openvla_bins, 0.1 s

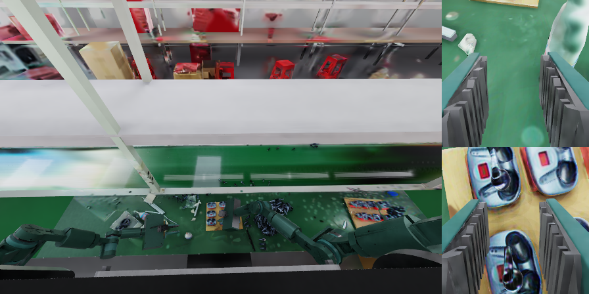R -3 414 874, -50 49 71, 15 -76 63, 25. L -247 457 835, 81 21 54, 23 74 -63, 25. Base. Camera 1007, 1 -64 -76

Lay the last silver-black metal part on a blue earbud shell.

129 128 127 128 123 123 81 128 128 128 128 128 128 79 128 128 128
